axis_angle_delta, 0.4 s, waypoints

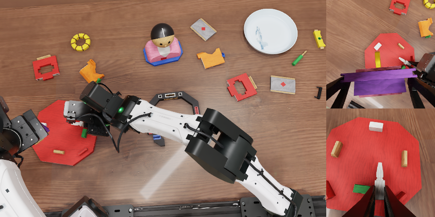R 277 288 50, 9 69 -72, 100 -8 4, 13. L 209 388 220, 43 18 -88, 49 -87 6, 80. Camera 30 52 850, 33 0 -94, -6 -100 -2

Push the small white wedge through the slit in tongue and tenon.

right position: 0.9 -11.2 2.5; rotation: 0.02 0.01 -1.00 30.9; gripper: 0.0
left position: 3.5 -6.7 -4.1; rotation: -0.26 -0.38 -0.89 30.8; gripper: 4.0
